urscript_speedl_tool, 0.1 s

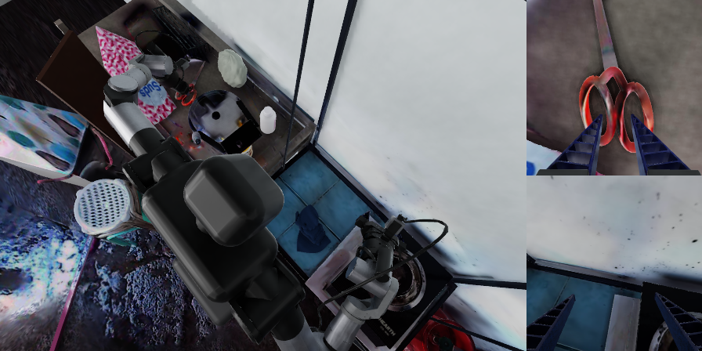R 417 956 133, 45 57 68, 83 1 -56, 103. L -372 1118 761, 16 95 26, 85 0 -52, 39. Camera 1196, 0 95 30, 100 0 0

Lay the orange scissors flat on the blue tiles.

speedl(in_tool([0.000, 0.000, 0.000, 0.00, 0.00, 0.00]), a=5) # right
rq_move(0) # right
speedl(in_tool([-0.001, 0.000, 0.014, 0.00, 0.00, 0.00]), a=5) # left
rq_move(160) # left
